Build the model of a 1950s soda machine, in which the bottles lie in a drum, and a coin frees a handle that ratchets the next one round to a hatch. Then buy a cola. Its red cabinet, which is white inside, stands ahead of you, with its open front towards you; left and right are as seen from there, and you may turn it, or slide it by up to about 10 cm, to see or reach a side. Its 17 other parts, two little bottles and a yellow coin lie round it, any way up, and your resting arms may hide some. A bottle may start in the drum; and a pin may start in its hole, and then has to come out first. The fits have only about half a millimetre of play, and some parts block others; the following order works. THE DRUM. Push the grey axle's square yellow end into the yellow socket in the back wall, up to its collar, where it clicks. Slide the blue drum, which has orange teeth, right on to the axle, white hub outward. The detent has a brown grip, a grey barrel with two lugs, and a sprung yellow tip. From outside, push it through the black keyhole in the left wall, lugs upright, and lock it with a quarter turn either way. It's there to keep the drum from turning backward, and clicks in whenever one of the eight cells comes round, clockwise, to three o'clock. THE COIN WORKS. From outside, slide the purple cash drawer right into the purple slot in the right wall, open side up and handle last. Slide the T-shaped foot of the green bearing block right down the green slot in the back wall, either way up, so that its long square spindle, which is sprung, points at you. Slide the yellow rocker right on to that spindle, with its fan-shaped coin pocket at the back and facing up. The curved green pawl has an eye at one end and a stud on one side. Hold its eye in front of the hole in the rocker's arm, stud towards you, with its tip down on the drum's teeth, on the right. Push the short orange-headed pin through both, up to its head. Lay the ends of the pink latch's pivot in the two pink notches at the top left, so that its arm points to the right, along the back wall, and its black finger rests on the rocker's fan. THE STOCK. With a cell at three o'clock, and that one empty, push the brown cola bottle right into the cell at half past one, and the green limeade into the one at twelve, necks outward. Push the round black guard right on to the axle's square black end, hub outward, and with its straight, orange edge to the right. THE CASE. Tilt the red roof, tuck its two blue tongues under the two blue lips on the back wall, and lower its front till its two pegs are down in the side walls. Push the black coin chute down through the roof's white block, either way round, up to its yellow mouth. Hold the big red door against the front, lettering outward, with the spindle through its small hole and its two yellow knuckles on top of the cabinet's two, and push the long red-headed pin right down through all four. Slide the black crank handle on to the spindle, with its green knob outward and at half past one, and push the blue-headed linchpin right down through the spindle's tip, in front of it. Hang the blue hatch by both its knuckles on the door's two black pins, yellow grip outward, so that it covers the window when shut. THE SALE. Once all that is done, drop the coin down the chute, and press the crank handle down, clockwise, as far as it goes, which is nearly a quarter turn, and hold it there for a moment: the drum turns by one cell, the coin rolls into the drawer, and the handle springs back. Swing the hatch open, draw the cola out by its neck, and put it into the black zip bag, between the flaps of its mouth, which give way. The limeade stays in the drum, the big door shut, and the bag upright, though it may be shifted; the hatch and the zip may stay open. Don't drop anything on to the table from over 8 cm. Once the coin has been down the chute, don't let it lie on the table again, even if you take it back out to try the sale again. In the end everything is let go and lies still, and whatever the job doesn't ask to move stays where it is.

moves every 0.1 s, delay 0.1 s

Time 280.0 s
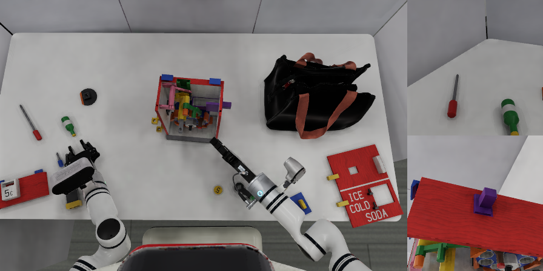C575 R505692298435520573533594503023e581636208 L408707299449549570583508555029e428640200

L489507518
L491504513
L495504511
L494506510e489498518
L493505509e487497519
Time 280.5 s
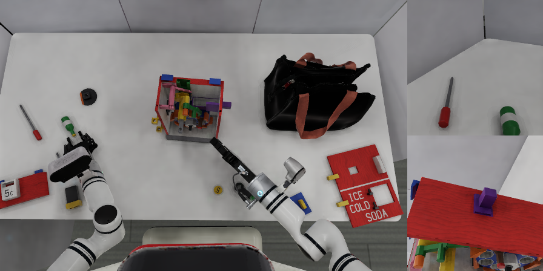C575 R505692298435520573533594503023e581636208 L404710307450550571584507554029e423640210

L495502508
L496502506
L497504504
L496504504
L496504504e493497512
